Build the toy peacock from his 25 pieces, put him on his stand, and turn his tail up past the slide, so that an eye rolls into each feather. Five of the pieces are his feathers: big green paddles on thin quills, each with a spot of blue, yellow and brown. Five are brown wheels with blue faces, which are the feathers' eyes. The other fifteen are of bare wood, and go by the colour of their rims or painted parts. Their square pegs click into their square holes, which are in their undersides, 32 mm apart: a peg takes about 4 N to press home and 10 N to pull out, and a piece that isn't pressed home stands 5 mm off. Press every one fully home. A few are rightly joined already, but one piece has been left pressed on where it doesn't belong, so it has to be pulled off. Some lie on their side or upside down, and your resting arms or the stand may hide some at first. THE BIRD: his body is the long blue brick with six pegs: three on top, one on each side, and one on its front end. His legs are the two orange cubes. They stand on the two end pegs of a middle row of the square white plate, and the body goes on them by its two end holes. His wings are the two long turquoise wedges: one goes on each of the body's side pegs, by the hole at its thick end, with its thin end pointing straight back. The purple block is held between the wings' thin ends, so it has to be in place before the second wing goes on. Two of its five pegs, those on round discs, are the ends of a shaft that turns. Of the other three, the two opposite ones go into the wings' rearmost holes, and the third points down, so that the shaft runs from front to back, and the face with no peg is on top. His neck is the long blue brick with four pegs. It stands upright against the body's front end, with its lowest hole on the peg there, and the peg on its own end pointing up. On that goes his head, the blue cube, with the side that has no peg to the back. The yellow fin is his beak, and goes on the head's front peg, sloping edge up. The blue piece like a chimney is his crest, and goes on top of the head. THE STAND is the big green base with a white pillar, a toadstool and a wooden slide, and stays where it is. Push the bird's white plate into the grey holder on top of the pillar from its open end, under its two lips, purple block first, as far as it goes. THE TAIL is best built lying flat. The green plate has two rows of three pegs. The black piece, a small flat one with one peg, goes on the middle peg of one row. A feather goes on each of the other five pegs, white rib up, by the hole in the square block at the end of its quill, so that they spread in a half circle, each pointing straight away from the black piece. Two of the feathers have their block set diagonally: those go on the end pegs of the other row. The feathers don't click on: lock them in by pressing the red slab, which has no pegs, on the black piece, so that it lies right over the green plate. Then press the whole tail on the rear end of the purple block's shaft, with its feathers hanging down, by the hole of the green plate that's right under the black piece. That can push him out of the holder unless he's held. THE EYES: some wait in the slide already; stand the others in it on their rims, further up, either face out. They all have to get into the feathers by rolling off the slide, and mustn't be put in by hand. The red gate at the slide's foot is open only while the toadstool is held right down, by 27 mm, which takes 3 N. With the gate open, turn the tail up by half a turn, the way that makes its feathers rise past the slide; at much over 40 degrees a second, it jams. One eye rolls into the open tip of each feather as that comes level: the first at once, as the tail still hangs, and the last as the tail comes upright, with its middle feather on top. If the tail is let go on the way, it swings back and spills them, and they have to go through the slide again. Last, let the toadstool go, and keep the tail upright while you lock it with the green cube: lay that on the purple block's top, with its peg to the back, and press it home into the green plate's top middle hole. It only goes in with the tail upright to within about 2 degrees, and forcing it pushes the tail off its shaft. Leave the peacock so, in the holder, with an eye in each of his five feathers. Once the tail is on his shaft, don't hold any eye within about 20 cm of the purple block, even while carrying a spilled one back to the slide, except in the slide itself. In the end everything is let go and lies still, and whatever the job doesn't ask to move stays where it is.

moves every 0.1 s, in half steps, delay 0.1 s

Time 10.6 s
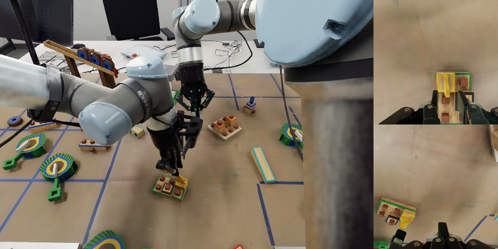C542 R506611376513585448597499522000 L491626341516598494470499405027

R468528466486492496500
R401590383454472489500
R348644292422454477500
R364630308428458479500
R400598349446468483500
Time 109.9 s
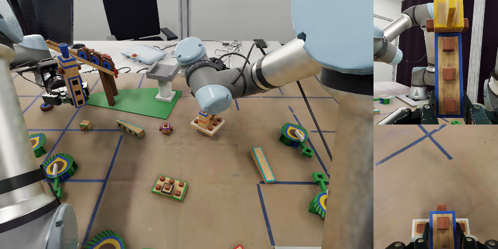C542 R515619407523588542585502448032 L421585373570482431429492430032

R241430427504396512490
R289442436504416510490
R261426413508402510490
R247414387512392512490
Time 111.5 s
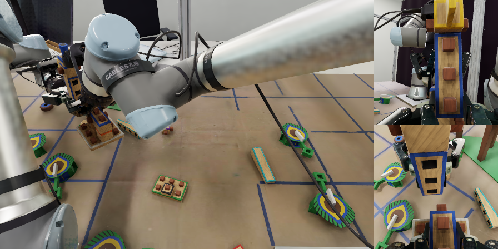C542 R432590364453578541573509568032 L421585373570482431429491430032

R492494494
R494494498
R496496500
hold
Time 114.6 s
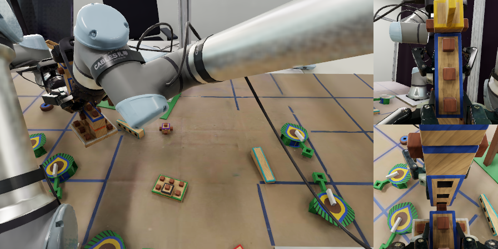C542 R428588366453579539571508570032 L421585373570482431429492430032

R494498506
R496498504
R498498504
hold
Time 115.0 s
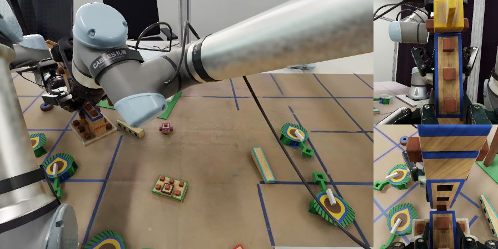C542 R427588366453579539571508570032 L421585373570482431429492430032

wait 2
R498500502
R496498504
R494498506
R494498506
R494498506
R494498506
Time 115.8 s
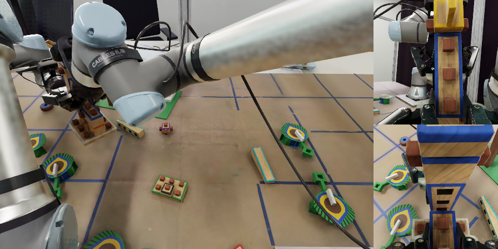C542 R426588367453579539571508570032 L421585373570482431429492430032

R494498506
R494498506
R494498506
R494500506
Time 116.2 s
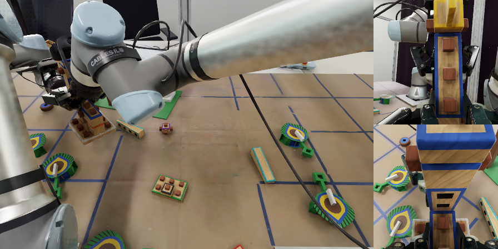C542 R426587368453579539571508570032 L421585373570482431429491430032

R494500506
R494500506
R494498506
R494498506
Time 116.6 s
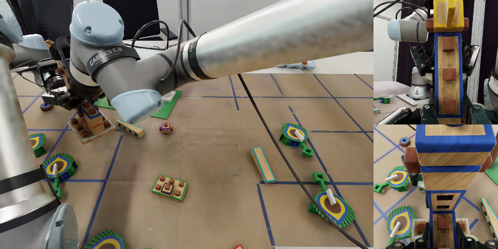C542 R425588368453579538571508570032 L421585373571483431429492430032

R494498506
R494498506 L502498498
R494498506 L502498498
R496498504 L502498496
R496498504 L502498496
R496498504 L502498496
R498498504 L504498496
R498498504 L502498496
R498498504 L502498498
R498498504 L502498498
R498496504 L502498498
R498496504 L502498498
R498496502 L502498498
R498496502 L502498498
R498498502 L502498498
R500498502 L502498498
R502498500 L502498498
R502498498 L502498498
R504498496 L502498498
R506498496 L502498498
R506498496 L502498498
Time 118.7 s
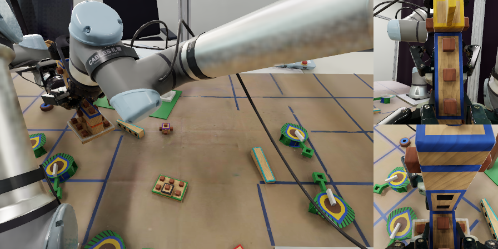C542 R425588369453579538571508570032 L421585373570483431429492430032

R504498496
R504498498
R502500498
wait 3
L500500500502500500514
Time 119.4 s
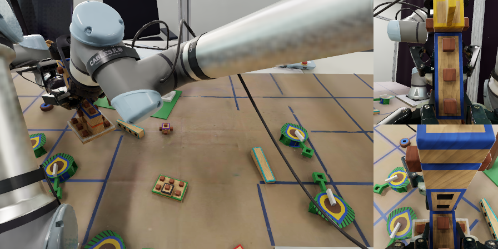C542 R425587368453579539571508570032 L421585373570482431429491430032

L500500500502500500514
L500500500502500500514
L500500500502500500514
L500500500502500502514
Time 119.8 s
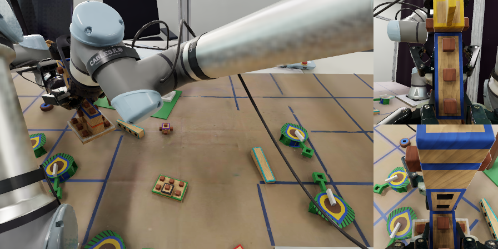C542 R425588368453579539571508570032 L421585373570482431429492430045

hold
hold
hold
hold
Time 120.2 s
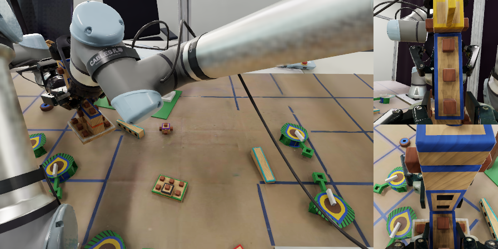C542 R425588368453579539571508570032 L421585373570483431429492430046

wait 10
R530512488502500498490
R586536461504502492490
R615550449506502488490
R604544455506502490490
R576532469504502492490
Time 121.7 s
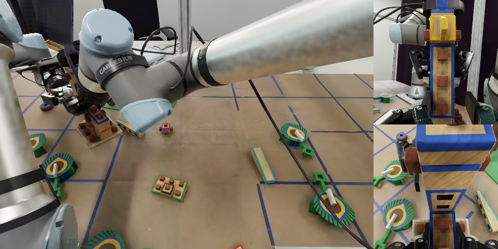C542 R434592364455580540572505570032 L421585373570484431429492430046

R544518482
R522510492
R510504498
R506502500
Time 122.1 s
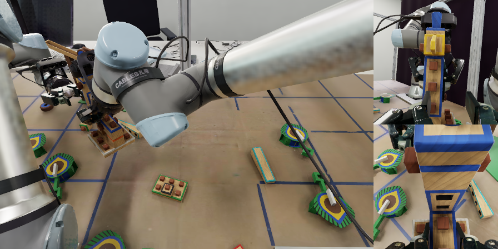C542 R440594361457581541572503569032 L421585373570484431429492430046

hold
hold
hold
R518510524500506500490
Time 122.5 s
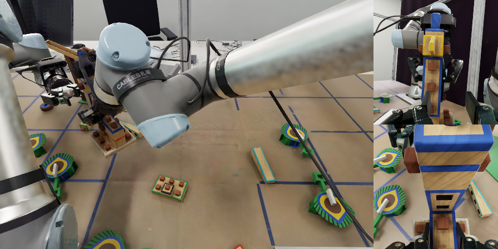C542 R440594361457581541572503569032 L421585373570483431429492430046

R571536577498522498490
R654576646496546496490
R646572636496544496490
R726604679494564494490
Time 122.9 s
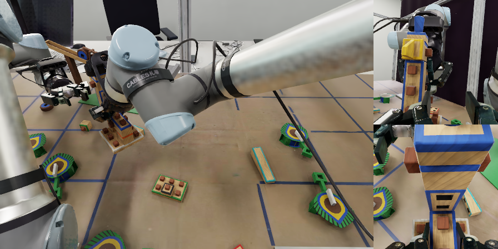C542 R450599372463581545579502561032 L421585373570483431429492430046

R680582636494552496490
R758606661492570496490
R703582618494554496490
R771602629494570496490
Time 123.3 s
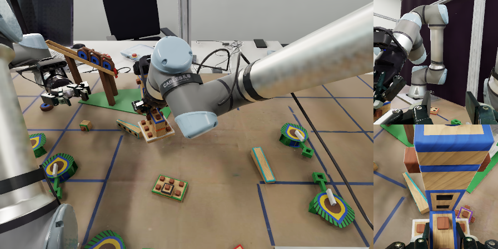C542 R476610391476583551592502539032 L421585373570483431429492430046

R711578592494554496490
R757590591494564496490
R695568562496548496490
R713572554496552496490
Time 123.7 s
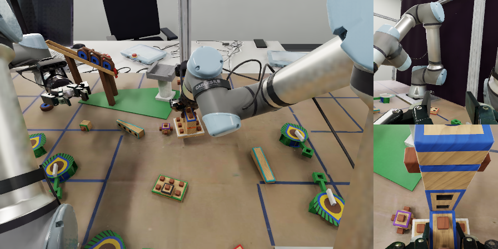C542 R505620403491584553599501516032 L421585373570483431429492430046

R680560538496544498490
R634546525496534498490
R586530513498522500490
R546518505498512500490
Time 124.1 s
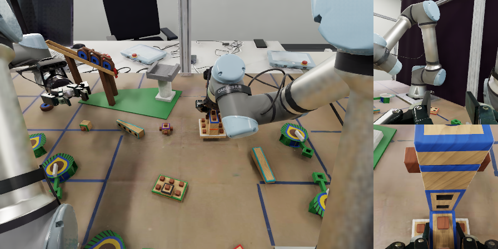C542 R525626407501585553600500499032 L421585373570483431429492430046

R522510502498506500490
R510506502
R504504500
R500504500
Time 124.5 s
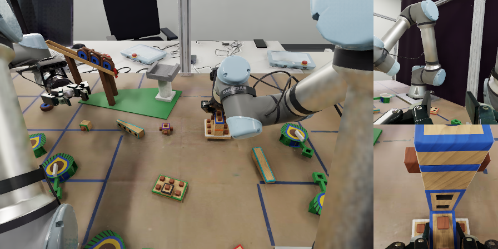C542 R527627408502585552600500496032 L421585373570483431429492430046

hold
hold
hold
hold
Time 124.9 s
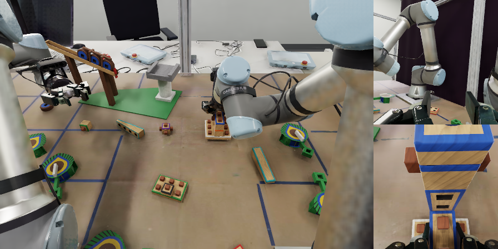C542 R527627408502585552600500496032 L421585373570483431429492430046

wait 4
R500502500
R502506500
R502508500
R502510500
R502510498
R502512498
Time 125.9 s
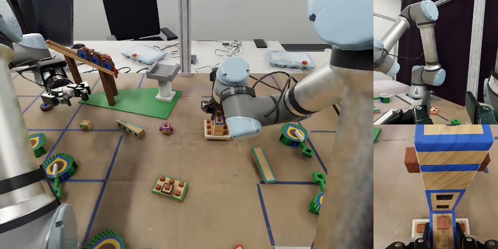C542 R527628408502585552600500496032 L421585373570483431429492430046

R502512498
R502512498500500500490
R502512498
R502510498
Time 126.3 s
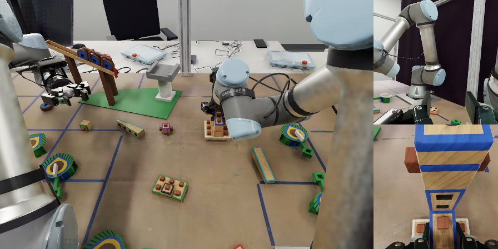C542 R527629408502585552600500496032 L421585373570483431429492430046

R502510498
R502510498
R502510498
R502510498
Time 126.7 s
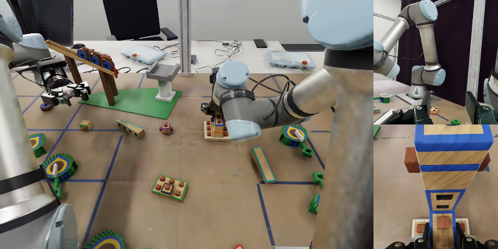C542 R527630408502585552600500496032 L421585373570483431429492430046

R502510498
R502508498
R502506498
R502504498
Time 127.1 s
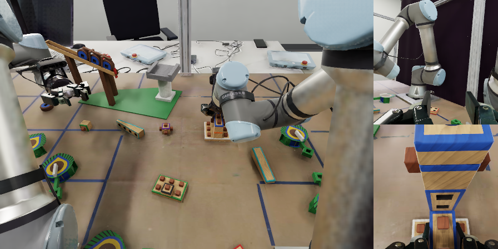C542 R527630408502585552600500496032 L421585373570483431429492430046

hold
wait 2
R502500500500502502514
R500500500500502502514
R500500500500502500514
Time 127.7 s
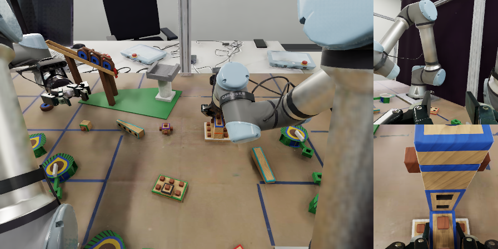C542 R527631408502585552600500496032 L421585373570483431429492430046

R500500500500500500514
R500500500500500500511
hold
hold
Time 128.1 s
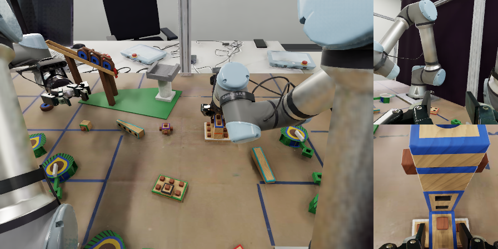C542 R527631408502585552600500496046 L421585373570483431429492430046

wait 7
R500494496
R500486492
R500480488
R500474484
R498472482
R498472480
R498478486
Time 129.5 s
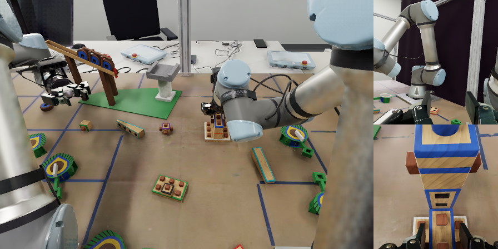C542 R527628406502585552600501496046 L421585373570483431429492430046

R500484490
R500490494
R500494496
R500496498
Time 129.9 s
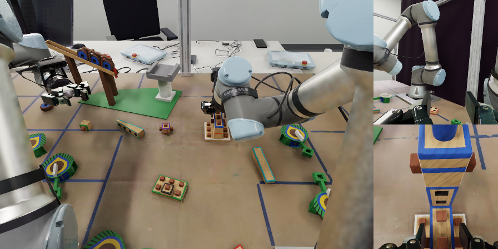C542 R527626405502585552600501496046 L421585373570483431429492430046

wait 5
L502504500
L506518496504502508500
L514538494510504516500
L524562492518508528500
L532582494526508538500
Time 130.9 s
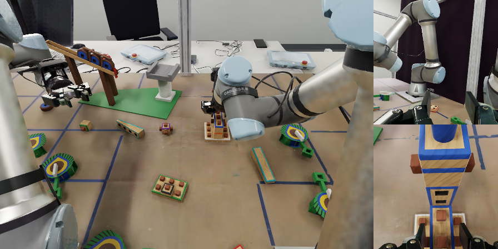C542 R527625405502585552600501496046 L422588373570488430429490430046

L536600500533508548500
L540612508539508556500
L540618520543504560500
L538618532547502561500
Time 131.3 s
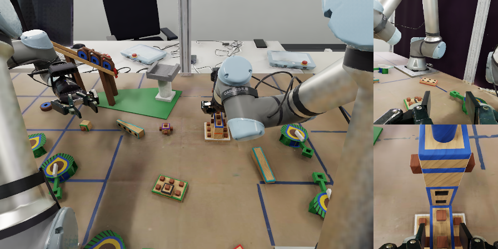C542 R527625405502585552600501496046 L427600373567512427429485432046

L536610544549498559500
L535598552547494555500
L531582558545492552500
L527566556540490544500
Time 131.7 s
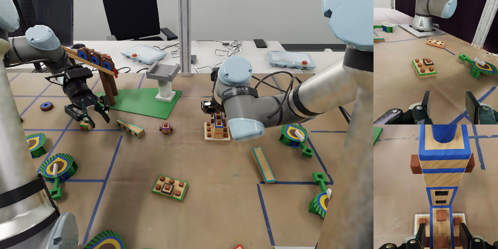C542 R527625405502585552600501496046 L431615378561545434434482427046

L523548552534490536500
L516532540526492526500
L512518526518494516500
L506510516512498510500
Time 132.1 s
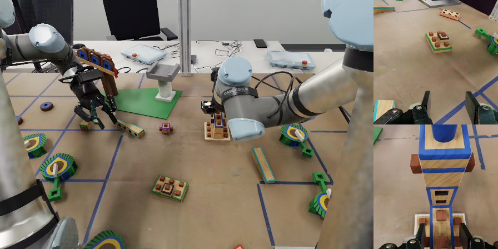C542 R527626405502585552600501496046 L433619383557558442439483423046

L504504508506498504500
L502502504
hold
hold
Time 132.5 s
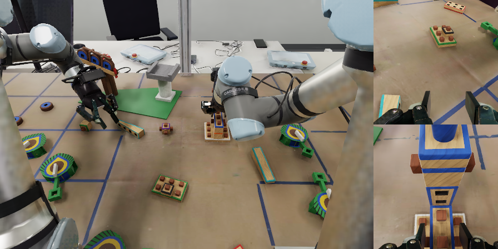C542 R527626405502585552600501496046 L434620384556561444439484422046

L504504504504500502500
L510516516510502508500
L520532534520504516500
L531546554530504522500
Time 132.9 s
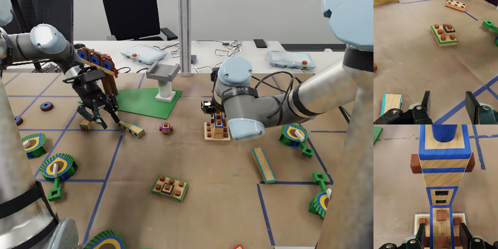C542 R527626405502585552600501496046 L435621386554565446440485422046

L543554574540504528500
L551554585546504529500
L557548589548502529500
L555536583546500525500
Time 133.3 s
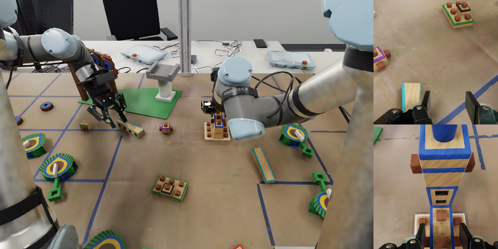C542 R527626405502585552600501496046 L440627394546578456440491421046

L545524568536500518500
L531514546524500512500
L518508526514500506500
L510504514508500504500
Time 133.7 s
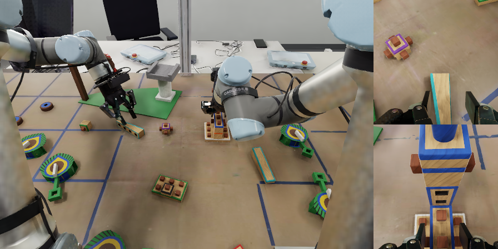C542 R527626405502585552600501496046 L445630402540586469440498420046

L504502506
hold
hold
hold
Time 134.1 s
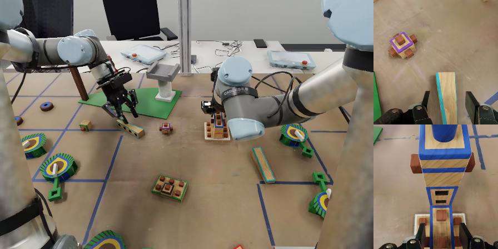C542 R527626405502585552600501496046 L446630403539587470440499420046

hold
hold
L504510496498500500506
L510520492498500500506
L514530490498500500506
